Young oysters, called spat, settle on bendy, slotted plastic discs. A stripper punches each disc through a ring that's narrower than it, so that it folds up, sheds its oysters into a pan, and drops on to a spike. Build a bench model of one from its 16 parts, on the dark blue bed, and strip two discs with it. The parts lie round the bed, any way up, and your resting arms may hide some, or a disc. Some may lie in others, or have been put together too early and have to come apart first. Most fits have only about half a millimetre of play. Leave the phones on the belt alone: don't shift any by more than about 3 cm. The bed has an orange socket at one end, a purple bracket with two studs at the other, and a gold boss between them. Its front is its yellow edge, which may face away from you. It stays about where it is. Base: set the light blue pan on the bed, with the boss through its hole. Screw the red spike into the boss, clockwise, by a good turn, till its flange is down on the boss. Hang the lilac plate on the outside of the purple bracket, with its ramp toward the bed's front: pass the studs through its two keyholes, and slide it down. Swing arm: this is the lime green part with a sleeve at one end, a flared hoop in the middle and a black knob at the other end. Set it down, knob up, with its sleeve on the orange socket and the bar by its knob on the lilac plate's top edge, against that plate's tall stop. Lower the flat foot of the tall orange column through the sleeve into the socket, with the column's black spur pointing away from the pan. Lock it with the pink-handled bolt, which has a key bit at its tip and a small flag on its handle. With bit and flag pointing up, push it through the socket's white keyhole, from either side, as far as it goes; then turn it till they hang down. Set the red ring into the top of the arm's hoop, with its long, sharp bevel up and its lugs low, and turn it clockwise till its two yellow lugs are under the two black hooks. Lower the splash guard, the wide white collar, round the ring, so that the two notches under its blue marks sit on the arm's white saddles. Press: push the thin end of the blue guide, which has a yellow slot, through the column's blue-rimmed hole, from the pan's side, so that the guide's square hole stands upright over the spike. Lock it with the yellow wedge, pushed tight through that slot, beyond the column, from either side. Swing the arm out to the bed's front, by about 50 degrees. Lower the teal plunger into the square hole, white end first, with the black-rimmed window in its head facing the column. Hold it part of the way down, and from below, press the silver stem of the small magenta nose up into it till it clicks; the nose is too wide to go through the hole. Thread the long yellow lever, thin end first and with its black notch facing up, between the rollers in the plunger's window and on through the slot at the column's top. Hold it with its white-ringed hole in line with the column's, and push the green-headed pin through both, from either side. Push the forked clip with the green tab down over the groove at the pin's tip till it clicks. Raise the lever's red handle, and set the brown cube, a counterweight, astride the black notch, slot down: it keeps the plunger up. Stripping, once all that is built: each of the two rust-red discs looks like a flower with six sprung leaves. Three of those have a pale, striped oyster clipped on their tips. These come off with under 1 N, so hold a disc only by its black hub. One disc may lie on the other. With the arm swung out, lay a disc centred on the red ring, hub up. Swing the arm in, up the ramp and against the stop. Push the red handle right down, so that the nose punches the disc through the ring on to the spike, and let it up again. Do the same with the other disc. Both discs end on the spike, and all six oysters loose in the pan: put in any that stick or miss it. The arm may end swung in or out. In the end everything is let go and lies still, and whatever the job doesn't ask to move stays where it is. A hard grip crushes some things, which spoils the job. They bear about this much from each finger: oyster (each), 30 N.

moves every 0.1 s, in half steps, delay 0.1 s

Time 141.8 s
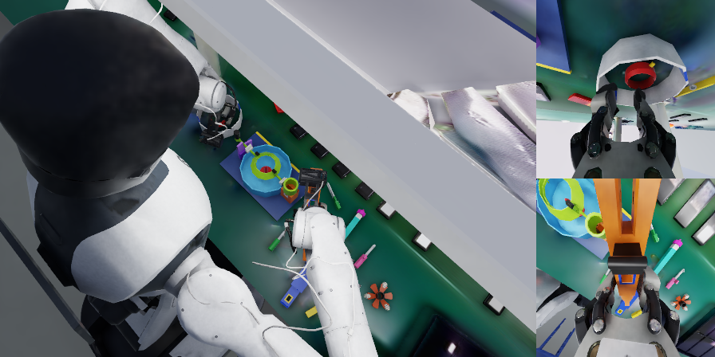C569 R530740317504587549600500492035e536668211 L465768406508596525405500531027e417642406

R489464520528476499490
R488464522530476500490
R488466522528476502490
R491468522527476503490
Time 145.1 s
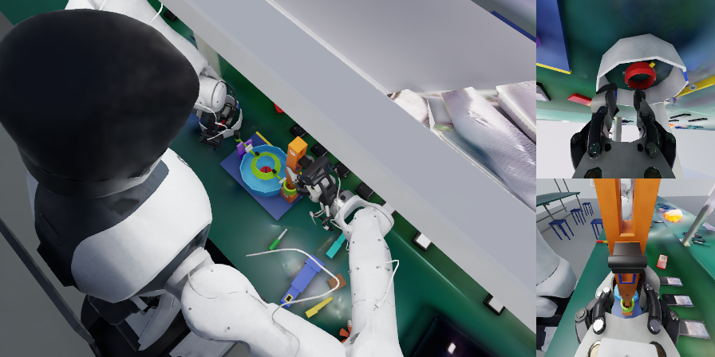C569 R516714341431514571572500569035e544673225 L465768406508596525405500531027e417642406

R501528499
R500526500
R501524501
R501526499
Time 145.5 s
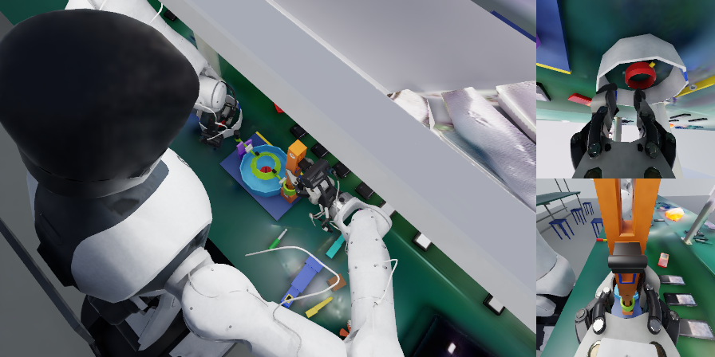C569 R516718341431514571572500569035e544674226 L465768406508596525405500531027e417642406

R501524499
R501522499
R501518501
R501516501e506494511
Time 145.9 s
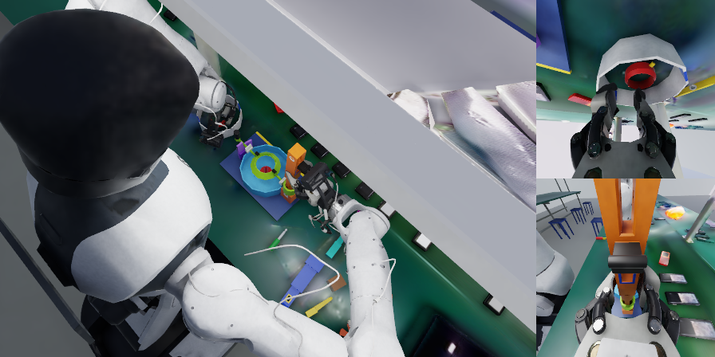C569 R516722341431514571572501569035e545675228 L465768406508596525405500531027e417642406

R500516500e506492511
R501516499
R503512500
R503506500
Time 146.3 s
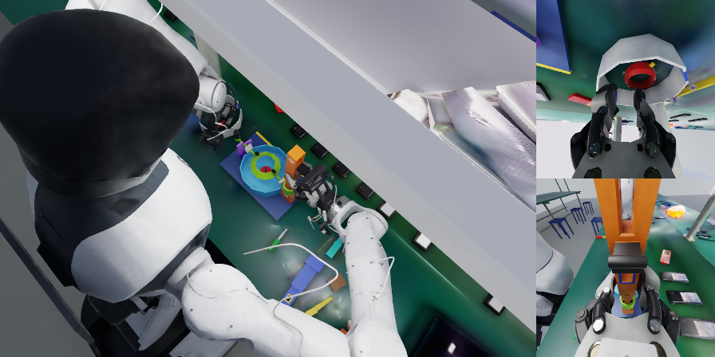C569 R516724341431514571572501569035e545675229 L465768406508596525405500531027e417642406

R503504500
R503504500
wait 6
R500508500
R499516501
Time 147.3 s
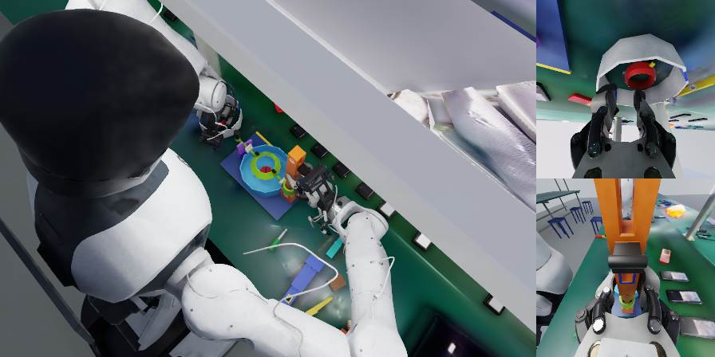C569 R516725341431514572572500569035e545675229 L465768406508596525405500531027e417642406

R497518500
R499510499
R500508500
R499510499
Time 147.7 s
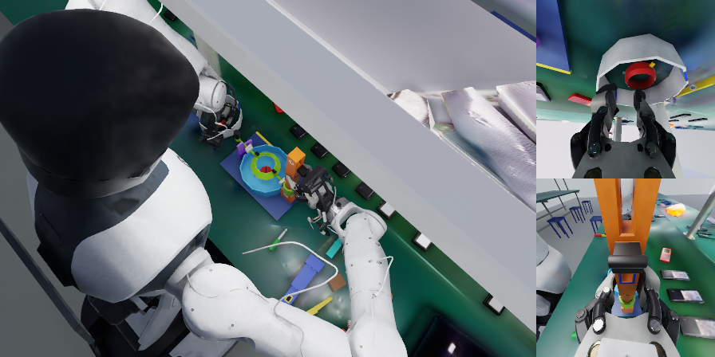C569 R516728341432514572572500569035e546676230 L465768406508596525405500531027e417642406

R499512499
R499512499
R499510499
R499506499
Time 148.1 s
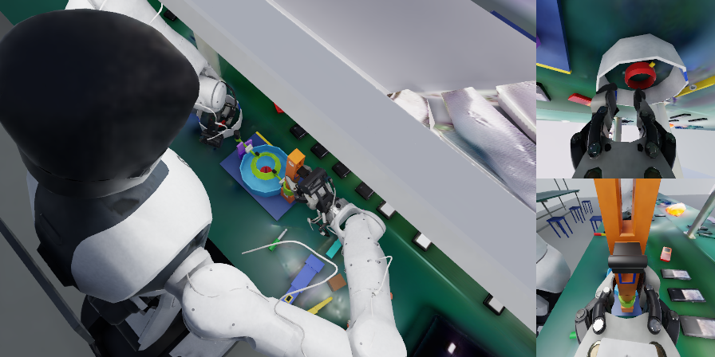C569 R516730341432514572572500569035e546676231 L465768406508596525405500531027e417642406

Re503492506
Re503492506
hold
hold
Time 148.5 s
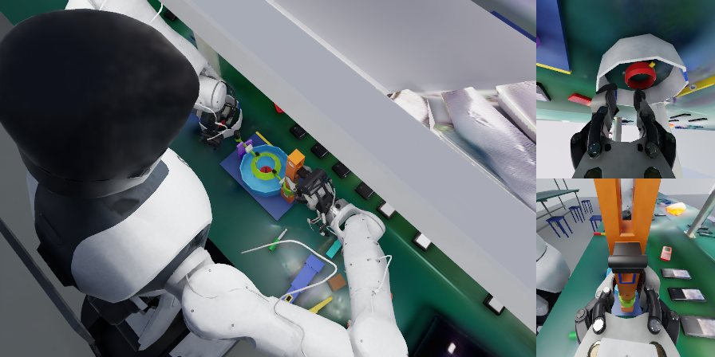C569 R516730341432514572572500569035e546676232 L465768406508596525405500531027e417642406

hold
hold
R500512500
R500524500
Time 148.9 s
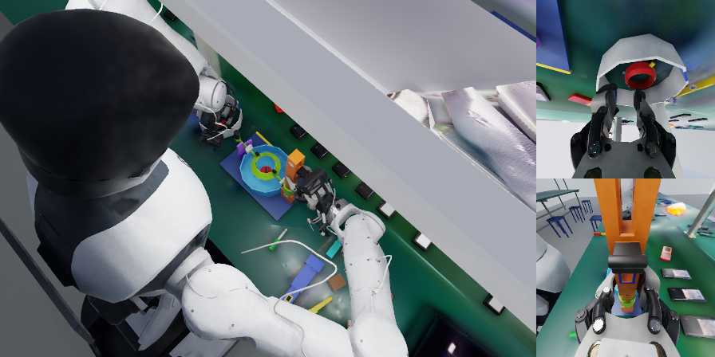C569 R516730341431514572572500569035e546676232 L465768406508596525405500531027e417642406

R500532500
R500528500
R500522500
R499514499
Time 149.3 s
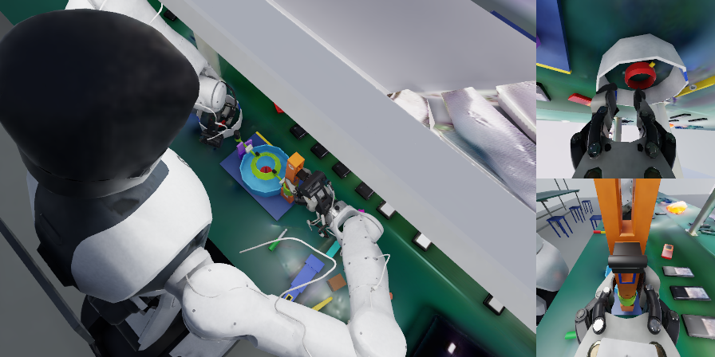C569 R516735341431514572572501569035e546678234 L465768406508596525405500531027e417642406

R499512499
R500514500
R500516500
R499516499
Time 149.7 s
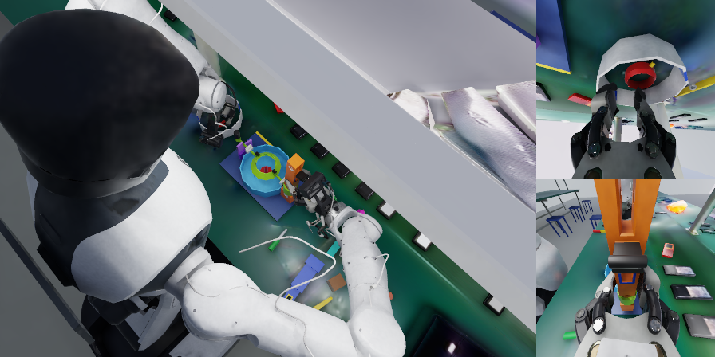C569 R516737341431514572572501569035e546679235 L465768406508596525405500531027e417642406

R499516499
R500512500
R500506500
R499506499
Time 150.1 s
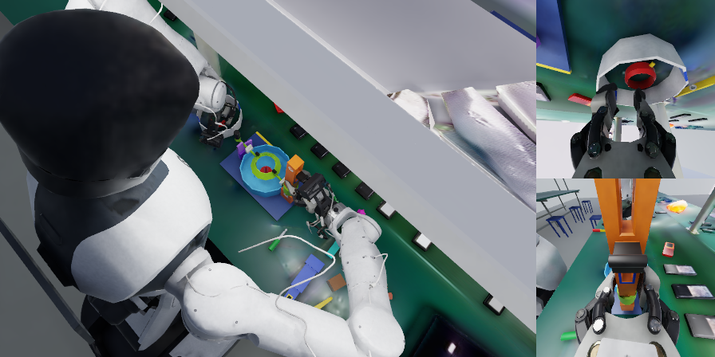C569 R516738341431513572572501569035e547679236 L465768406508596525405500531027e417642406

R499506499
R499506499
R499506499
R499506499
R499506499
R500506500
R500506500
R500506497
R500506497
R501506499e503494506
R501504499
R499502499
R499502499500500500516
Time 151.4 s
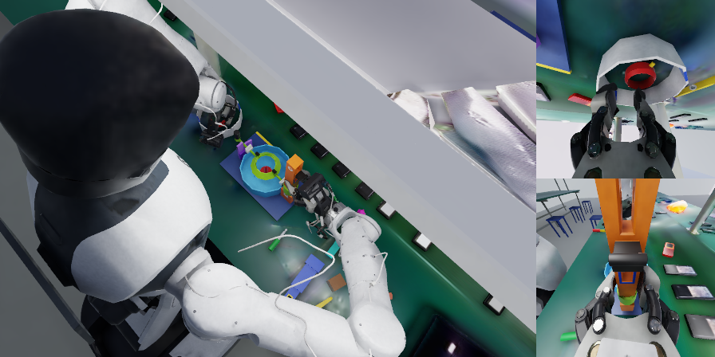C569 R516738341431513572572500569035e547679236 L465768406508596525405500531027e417642406

R501502499500500500516
R501502499500500500514
R503496503
R503494503
